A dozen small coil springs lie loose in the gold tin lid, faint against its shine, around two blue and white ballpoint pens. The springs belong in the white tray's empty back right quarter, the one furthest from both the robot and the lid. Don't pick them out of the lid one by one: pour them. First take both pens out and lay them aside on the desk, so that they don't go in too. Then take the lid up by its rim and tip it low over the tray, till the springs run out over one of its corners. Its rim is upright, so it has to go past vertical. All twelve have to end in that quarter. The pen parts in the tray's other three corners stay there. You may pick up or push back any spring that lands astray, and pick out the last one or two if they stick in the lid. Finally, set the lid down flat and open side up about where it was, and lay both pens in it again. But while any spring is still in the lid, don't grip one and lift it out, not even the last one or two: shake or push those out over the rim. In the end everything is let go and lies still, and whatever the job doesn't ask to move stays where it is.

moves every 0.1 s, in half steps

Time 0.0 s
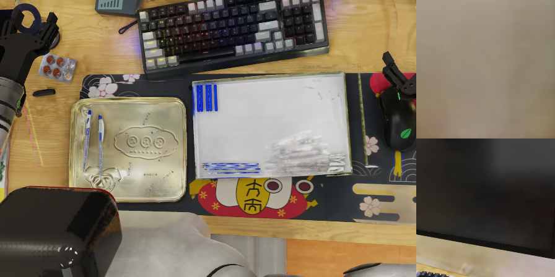C580 R555666302463529589592498539062e537653210 L395670326514529595599499486062e348640207

R488504495496492496500 L503510482488500501500
R476510492493482489500 L504518466478498502500
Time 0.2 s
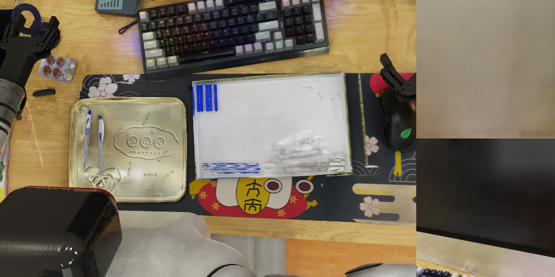C580 R553667302461531587591497542062e539652210 L395671323513535593599498487062e346638210

R453520483485464479492 L503558462460498505493
R435526477480452471492 L499598462443498506493
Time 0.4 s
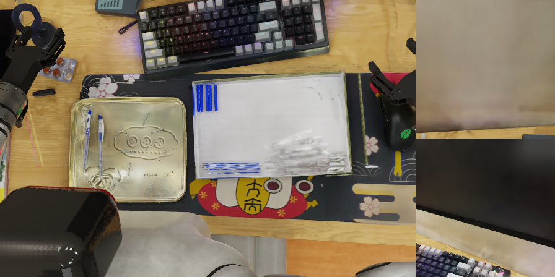C580 R547670300451540578583493555058e542650211 L396679319512551585599497488058e343635218

R428526475478446466489 L509586457435498510490
R428526473478446466493 L519558453433498509494
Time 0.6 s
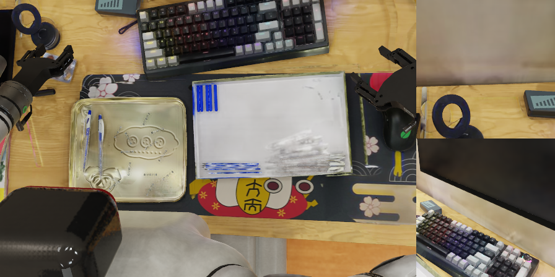C580 R539673297443552564569489571051e547647215 L396689313509571570600497491052e342631232

R430528473478446466490 L531524428435500508491
R430528473478444468493 L531506400435500508494
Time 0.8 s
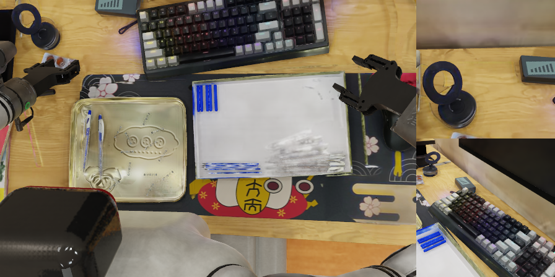C580 R531676293438563547552488585045e550644219 L399691305506586551600497492047e345626246

R430526475480444469490 L528502382441500508492
R430526475480444467493e526466560 L519504375447500508495
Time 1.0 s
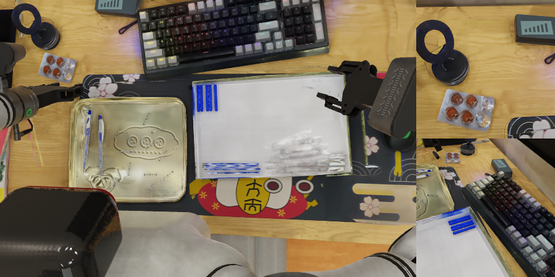C580 R526678291438571533537490592041e552642224 L401691295504593537600498493044e348623253

R434524475480448469491e520462564 L513514373454500505494
R441520480482450469494 L508522378458500505500
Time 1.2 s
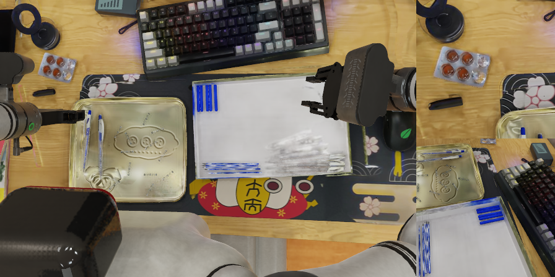C580 R517682287443582511513496599034e554638232 L402693279501599516600500494039e351623257

R457514487488464477495 L507548406466500504495
R472508494493478485500 L507570434472500502500
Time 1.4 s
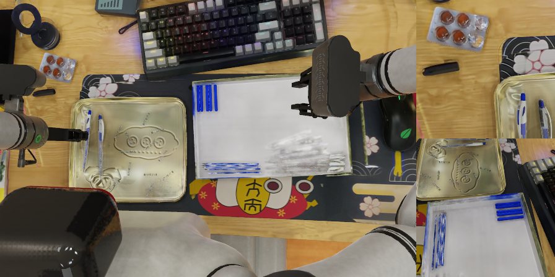C580 R513684286449586502502499600031e553636238 L402699270500600504600501494037e353626257

R488504495496490494500e513478509 L506560464484498499500
R494500500e522476496 L507540488
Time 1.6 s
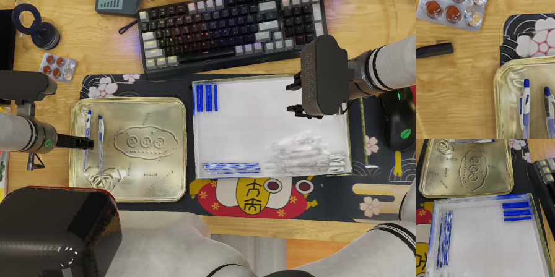C580 R511684286450586499498500600031e554634239 L403704267500600500600500494036e353628255

R506498502 L504520498
L502506498
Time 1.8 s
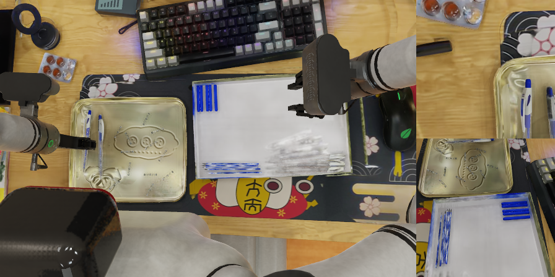C580 R512684286450587499499500600031e555633239 L403706267500600500600500494036e353629254

hold
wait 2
L498504504
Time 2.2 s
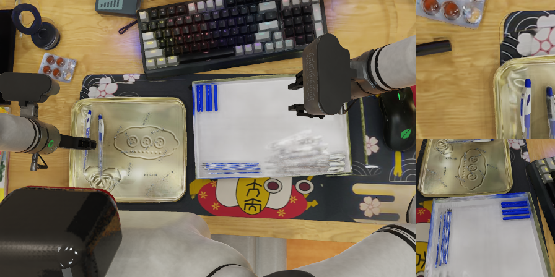C580 R512684286450587499499500600031e555633239 L403706267500600500600500495036e353629254

L494506506500498500500
L492510505
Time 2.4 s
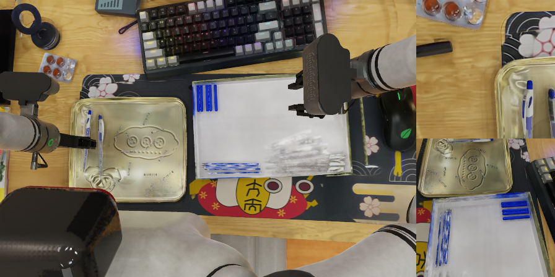C580 R512684286450587499499500600031e555633239 L403707268500600500600500495036e353630253

L494512504
L496514500
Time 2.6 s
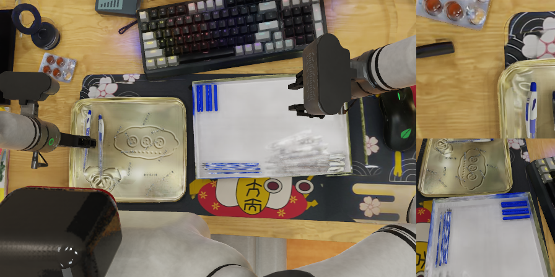C580 R512684286450587499499500600031e555633239 L402708268500600500600500495036e352630253

L498514500
L502512500
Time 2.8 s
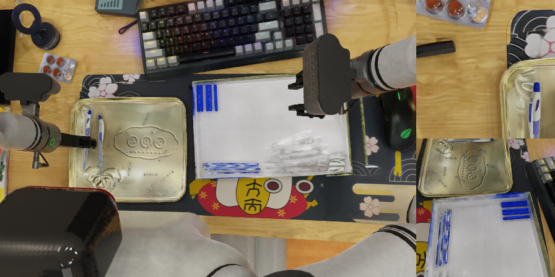C580 R512684286450587499499500600031e555633239 L402710268500600500600500495036e352630252

L502510500
L502508498
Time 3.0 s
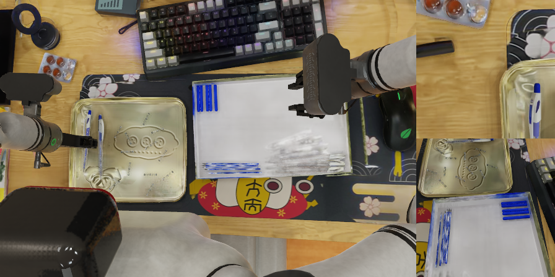C580 R512684286450587499499500600031e555633239 L402710268500600500600500495036e352631252

L502508498
L502508500
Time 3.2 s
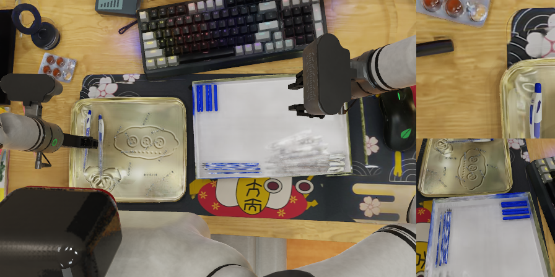C580 R512684286450587499499500600031e555633239 L402711268500600500600500495035e353631252

L500506500
L500500500
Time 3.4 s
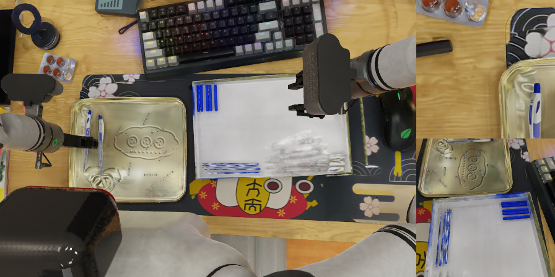C580 R512684286450587499499500600031e555633239 L402711268500600500600500495034e353631252

hold
L500498500
hold
L500502500500500500466
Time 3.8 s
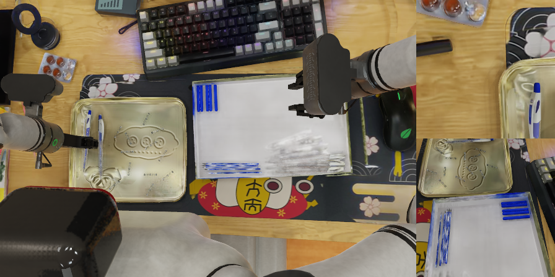C580 R512684286450587499499500600031e555633239 L402711268500600500600500495028e353631252

L498506500500500500466
L500506500500500500479
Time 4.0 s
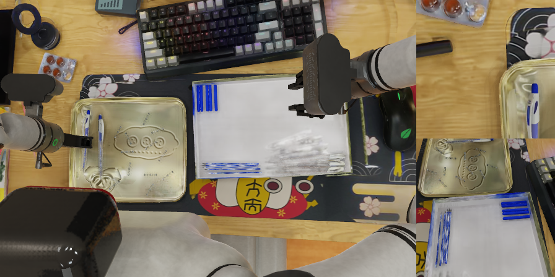C580 R512684286450587499499500600031e555633239 L402711268500600500600500495008e352631251

L500506500500500500493
L500504500500500500493
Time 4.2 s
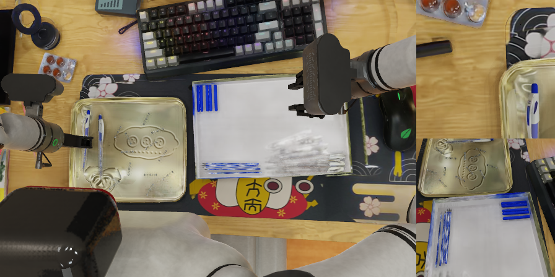C580 R512684286450587499499500600031e555633239 L402712268500600500600500494008e352631251

L500504498500500500493
L500492498
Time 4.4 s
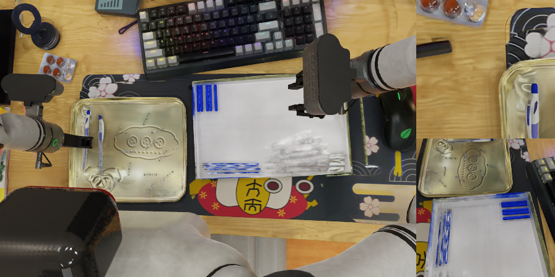C580 R512684286450587499499500600031e555633239 L402711268500600500600500494008e352631251

L500480500
L498466500
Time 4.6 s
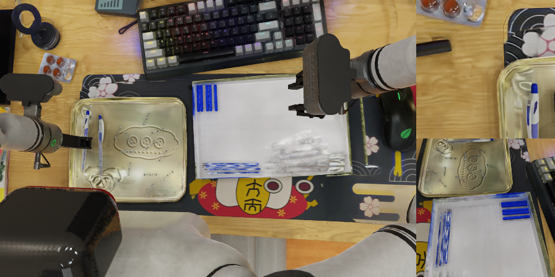C580 R512684286450587499499500600031e555633239 L402709268501600500600499495008e352630252

L498458502
L496474502
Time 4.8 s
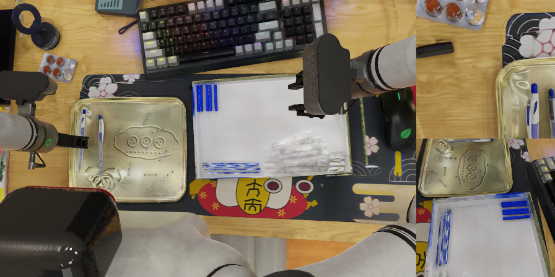C580 R512684286450587499499500600031e555633239 L402705268501600500600499495008e352629253

L496492502
hold
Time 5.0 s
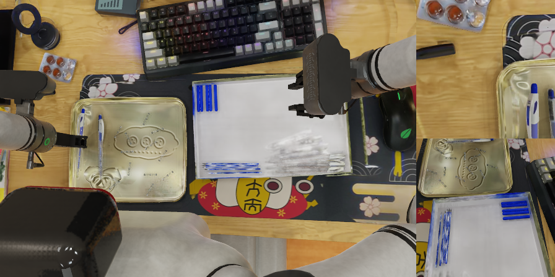C580 R512684286450587499499500600031e555633239 L402705268501600500600499494008e352628253

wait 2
L482500497500494500493
L464500494500488500493
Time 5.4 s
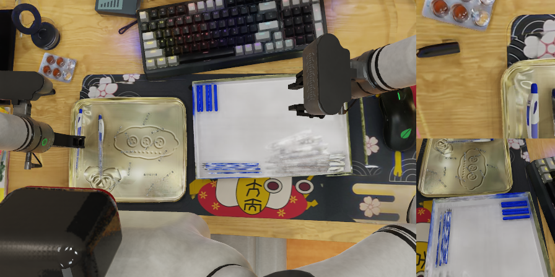C580 R512684286450587499499500600031e556633239 L401705268501600500600499496008e351628253

L429500483500474502493
L401500475500466500493
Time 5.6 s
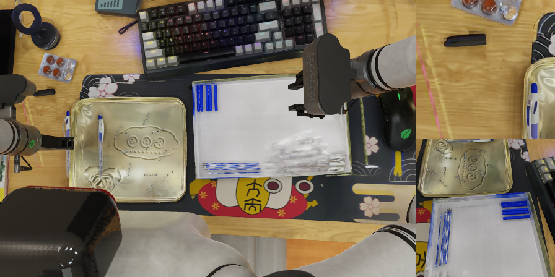C580 R512684286450587499499500600031e556633239 L393705266501600501600499507008e345626245

L405522475498470502493
L425542479498476502493
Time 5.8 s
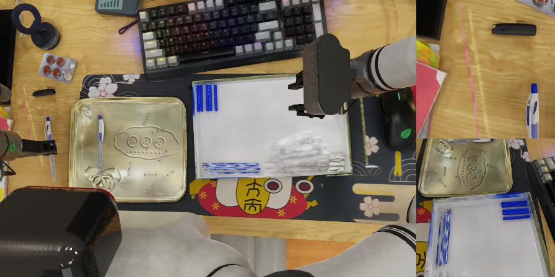C580 R512684286450587499499500600031e556633239 L384707264500600500599500517008e340624236

L467540490500488500493
L488530493
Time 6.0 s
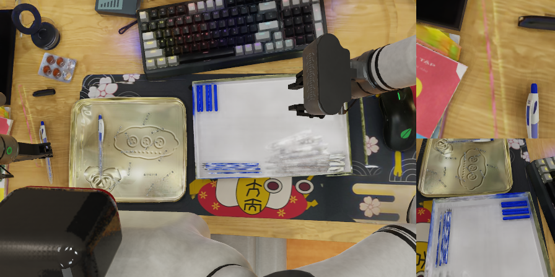C580 R512684286450587499499500600031e556633239 L380711263500600500598500520008e338625232

L504518500
L502512500
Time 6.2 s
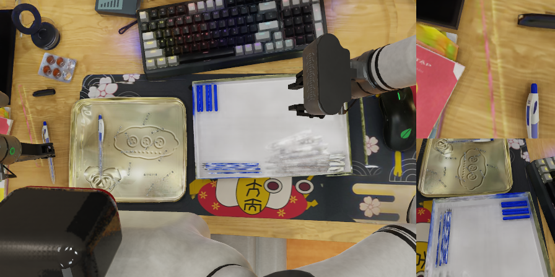C580 R512684286450587499499500600031e556633239 L380712263500600500598500520008e339625232

L502506500
L504502500
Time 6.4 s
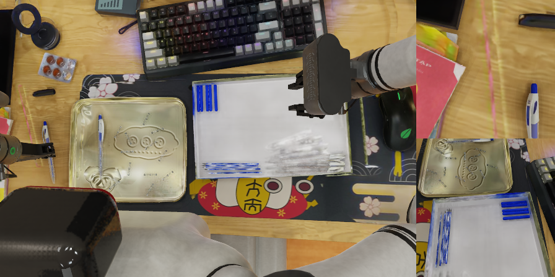C580 R512684286450587499499500600031e556633239 L380713263500600500598500520008e339626231

L504500500500500500517
L504496500500500500517
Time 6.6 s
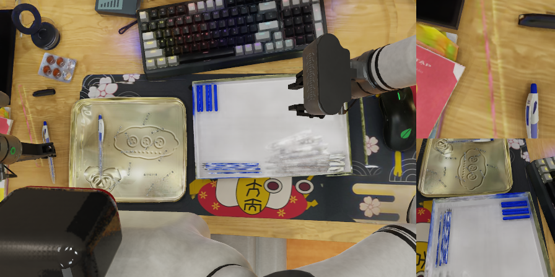C580 R512684286450587499499500600031e556633239 L380713263500600500598500520016e339626232

L502492500500500498514
L502488500
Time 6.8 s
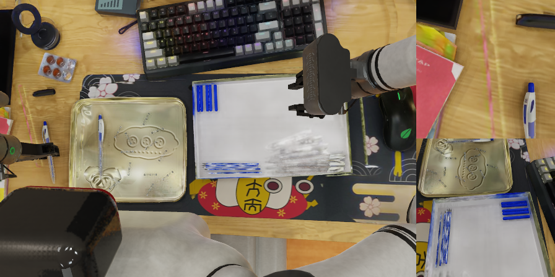C580 R512684286450587499499500600031e556633239 L381712263501600500598499520024e339625232

L508468501
L516448501500502502500
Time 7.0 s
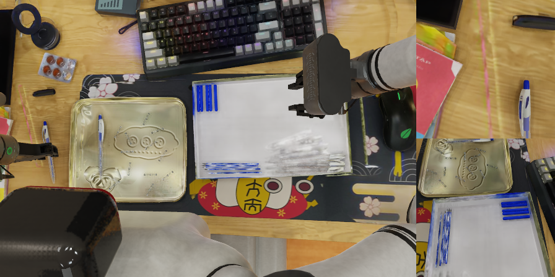C580 R512684286450587499499500600031e556633239 L382708262501600500598499520024e339624234

L560464506500512502500
L602488507500518500500
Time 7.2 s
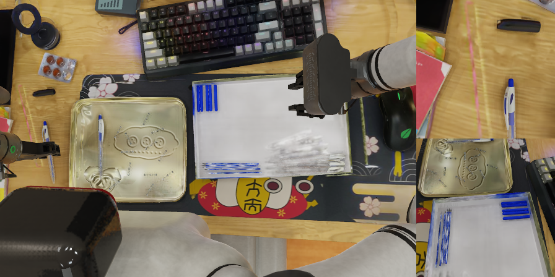C580 R512684286450587499499500600031e556633239 L388705263499600499599501517024e342625241

L626498507500522496500
L620498506502522498500
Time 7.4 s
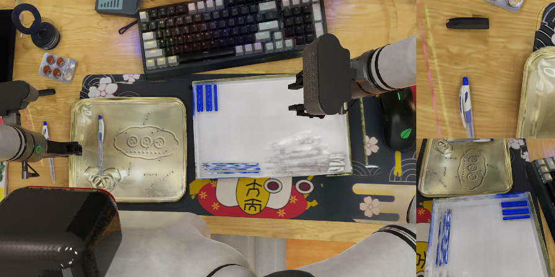C580 R512684286450587499499500600031e556633239 L400705263499600500599501510024e351630250

L582502506502516498500
L550508503500510498500
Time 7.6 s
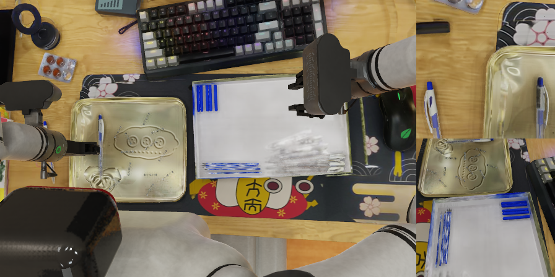C580 R512684286450587499499500600031e556633239 L408705264500600500600500505024e357632255

L516508501
L508502499
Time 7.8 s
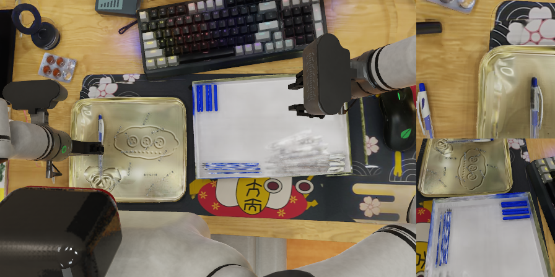C580 R512684286450587499499500600031e556633239 L409706264500600500600500504024e359633256

hold
hold
L506518504500506500500
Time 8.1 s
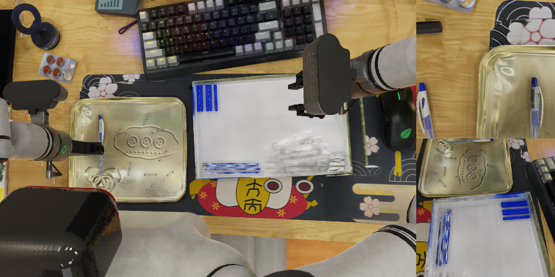C580 R512684286450587499499500600031e556633239 L409706264500600500600500504024e359633256

L507536511500512500500
L510524507500508498500
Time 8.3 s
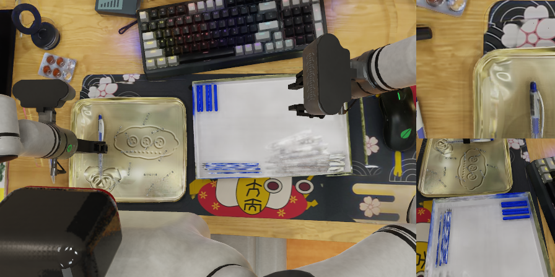C580 R512684286450587499499500600031e556633239 L409710265500600500600500499024e359634256

L504510500
L502508500
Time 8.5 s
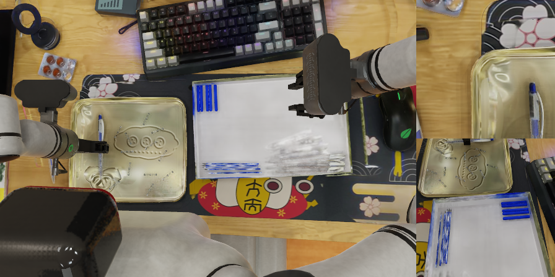C580 R512684286450587499499500600031e556633239 L410710265500600500600500499024e359634256

L502510500500500500476
L502510498500498500476
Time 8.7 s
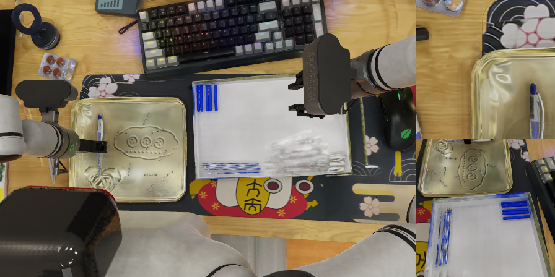C580 R512684286450587499499500600031e556633239 L410711265500600500600500499010e359635255

L504506498500500498488
L504504498500500498494
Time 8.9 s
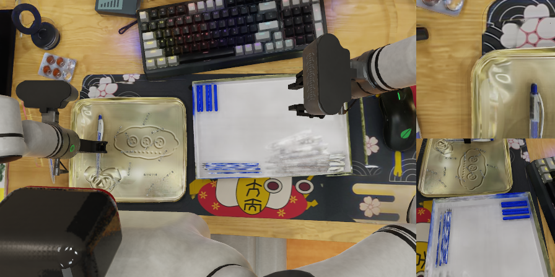C580 R512684286450587499499500600031e556633239 L410711265500600500600500499007e359635255

L502504498498500498494
L502504498498498500494
